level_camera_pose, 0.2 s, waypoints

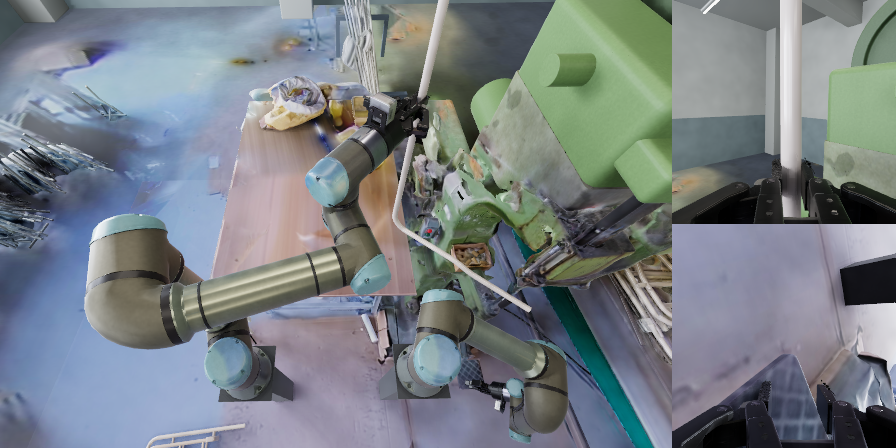R 660 1724 152, -66 71 25, -66 -71 26, 40. L 177 404 572, 65 -1 76, 76 -2 -65, 17. Camera 1122, -1 84 54, 100 1 0
R665931288434571525434429526040 L544601393565499576576498435017

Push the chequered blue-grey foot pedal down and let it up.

R665929287434571526434430526040 L544601393565499576576499435000
